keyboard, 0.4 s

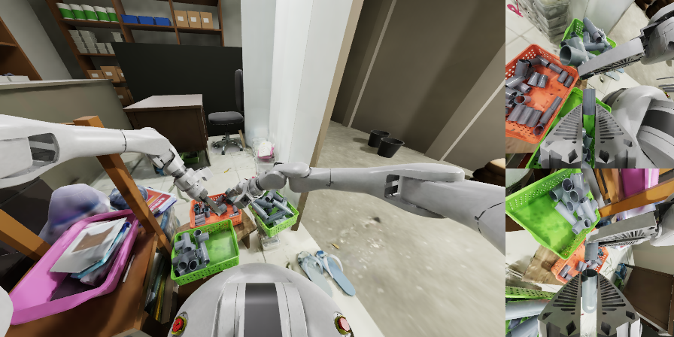R -108 528 528, -58 72 38, -67 -69 29, 36. L -168 537 461, 47 88 -3, 66 -37 -65, 28. Base. Camera 759, 0 54 84, 100 0 0

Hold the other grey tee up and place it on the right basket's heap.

R> a4 f4 w5 j1 x36 L> d6 f2 w7 x28
